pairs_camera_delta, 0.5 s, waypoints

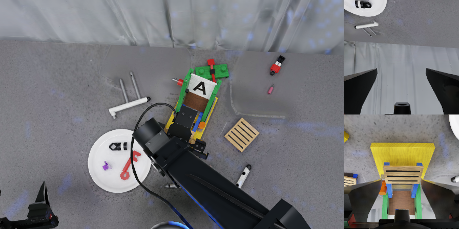R 24 64 712, 20 -17 97, -92 -38 12, 69. L -282 144 466, -13 -58 81, -99 13 -6, 82. Camera 768, 0 -31 -95

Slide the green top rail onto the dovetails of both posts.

R: position x=+174 y=-79 z=-46 rotation rx=-4.1 ry=+9.0 rz=+1.5 grip=-28 | L: position x=+0 y=+0 z=+0 rotation rx=-0.1 ry=+0.0 rz=+0.0 grip=+1
